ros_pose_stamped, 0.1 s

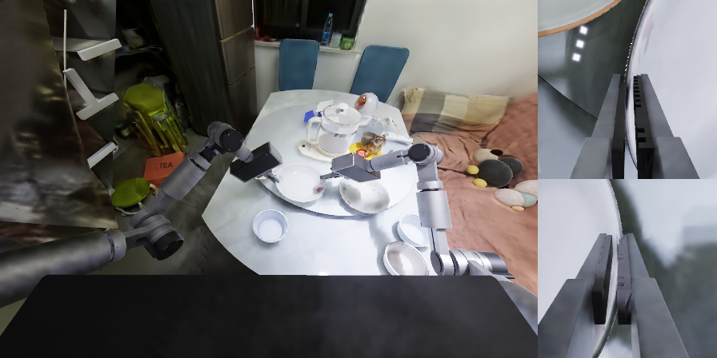R 611 -217 75, 36 56 -74, 13 -82 -55, 4. L 593 -27 75, 14 -53 -84, 8 -84 54, 5. Base. Head 0 50. Camera 144 0 622, 64 0 -77, 0 -100 0
right_pose: {position: {x: 0.6107, y: -0.2173, z: 0.0752}, orientation: {x: -0.934, y: -0.008, z: -0.198, w: 0.298}}
right_gripper: {position: 0.0045}
left_pose: {position: {x: 0.5930, y: -0.0269, z: 0.0751}, orientation: {x: 0.957, y: 0.059, z: 0.057, w: 0.279}}
left_gripper: {position: 0.0045}
base: {forward: 0.0000, left: 0.0000, turn_left: 0.000}
head: {pan: 0.000, tilt: 0.871}

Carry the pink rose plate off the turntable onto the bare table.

right_pose: {position: {x: 0.6108, y: -0.2174, z: 0.0783}, orientation: {x: -0.934, y: -0.008, z: -0.199, w: 0.298}}
right_gripper: {position: 0.0000}
left_pose: {position: {x: 0.5932, y: -0.0270, z: 0.0781}, orientation: {x: 0.957, y: 0.059, z: 0.058, w: 0.280}}
left_gripper: {position: 0.0000}
base: {forward: -0.0001, left: 0.0000, turn_left: -0.001}
